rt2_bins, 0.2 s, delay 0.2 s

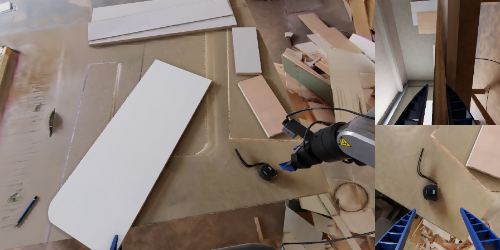R 341 -357 164, 20 19 -96, 54 -84 -5, 79. L 194 277 14, 99 -16 0, 0 -2 -100, 29. Camera 150 -27 882, 46 -2 -89, -15 -99 -6

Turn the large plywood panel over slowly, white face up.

0 128 128 128 128 128 128 56 127 128 128 128 128 128 176
